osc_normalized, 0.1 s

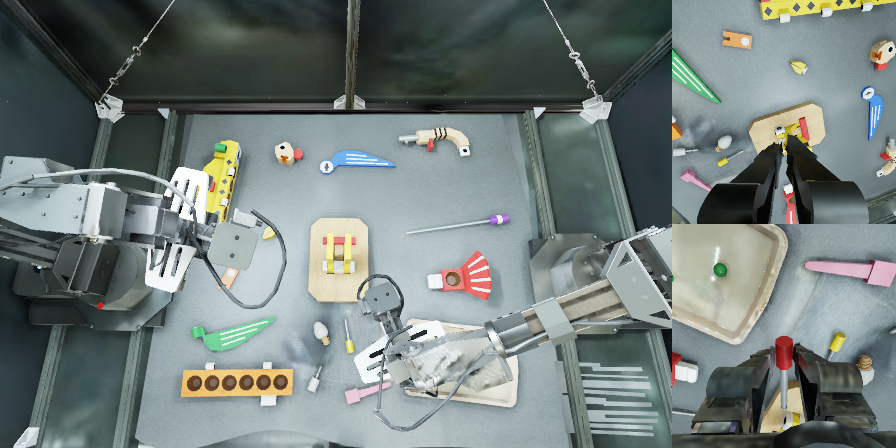R -129 -70 76, 17 4 -99, -38 93 -2, 14. L 20 213 276, 18 -21 -96, 95 -24 23, 0. Camera -146 29 828, 32 1 -95, 1 -100 0

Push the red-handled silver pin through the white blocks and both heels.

[0.058, -0.021, 0.007, -0.005, 0.025, 0.115, 1.00, 0.004, -0.054, -0.078, 0.031, -0.075, -0.090, 1.00]
